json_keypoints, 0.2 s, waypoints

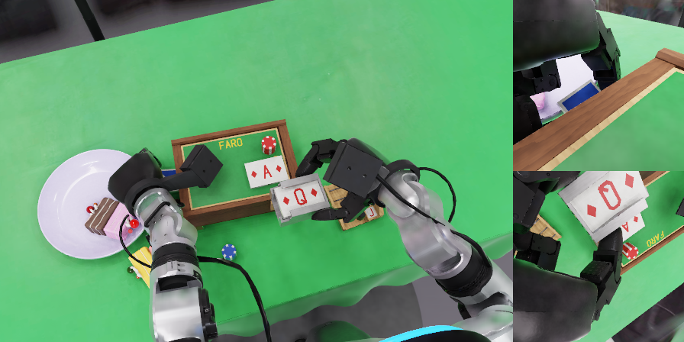R 261 -91 167, 2 71 -71, 100 -4 -1, 53, tips 12 48 133, 11 111 128, -32 41 64. L 410 109 23, 13 -22 -97, -98 -17 -9, 65, tips 0 -47 124, 0 -124 133, -39 -44 57. Camera 72 59 771, 38 -13 -92, -34 -94 0
{"right": {"points": [257.8, -175.9, 252.2, 224.5, -89.5, 167.6, 297.1, -92.8, 166.9], "thumb": [11.9, 47.5, 133.4], "index": [10.7, 111.0, 128.4], "middle": [-31.8, 41.4, 64.0]}, "left": {"points": [394.5, 135.0, 139.3, 368.4, 101.9, 19.1, 451.9, 116.2, 27.2], "thumb": [-0.1, -47.0, 124.4], "index": [-0.5, -124.1, 133.4], "middle": [-39.0, -43.6, 56.9]}}

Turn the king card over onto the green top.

{"right": {"points": [257.8, -175.7, 251.9, 232.8, -89.6, 167.4, 288.5, -92.1, 166.7], "thumb": [11.9, 47.7, 133.4], "index": [10.6, 111.3, 128.4]}, "left": {"points": [396.4, 134.4, 141.1, 370.2, 107.0, 20.2, 450.4, 116.3, 27.9], "thumb": [-0.2, -46.7, 124.3], "index": [-0.6, -124.5, 133.4]}}
